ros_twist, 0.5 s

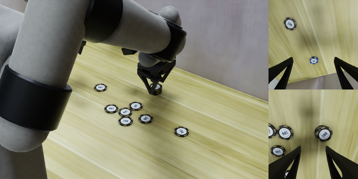R 539 24 52, 9 6 -99, 100 1 9, 53. L 430 273 113, 1 -1 -100, -94 34 -1, 88. Camera -343 -554 768, 66 49 -57, 60 -80 0

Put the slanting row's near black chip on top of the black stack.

right_twist: {linear: {x: -0.081, y: -0.114, z: -0.001}, angular: {x: -0.03, y: 0.07, z: 0.00}}
right_gripper: {position: 0.053}
left_twist: {linear: {x: 0.000, y: 0.000, z: 0.000}, angular: {x: 0.00, y: 0.00, z: 0.00}}
left_gripper: {position: 0.090}
